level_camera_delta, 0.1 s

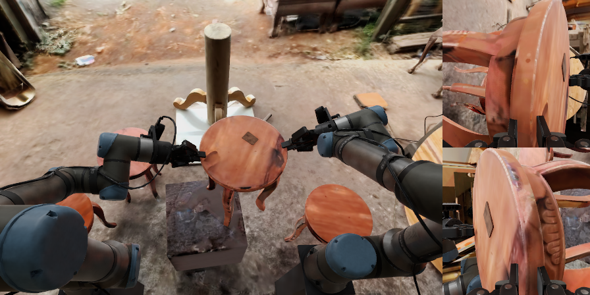R 250 796 540, -90 43 -10, 43 90 4, 21. L -50 797 493, 88 43 18, 43 -90 8, 21. Camera 1646, 2 83 55, 100 -3 0

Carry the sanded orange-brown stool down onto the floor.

R513501510500499499488 L513501510500500500487
